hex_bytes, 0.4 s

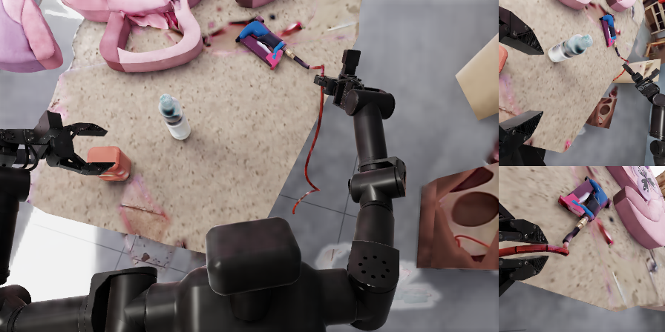R 258 1135 703, -21 72 66, 97 26 2, 20. L -383 898 337, 67 70 23, 33 0 -94, 92. Camera 1209, -1 95 31, 100 1 0

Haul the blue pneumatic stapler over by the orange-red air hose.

7F97F98057F88027FEEE28008008008008008001AB
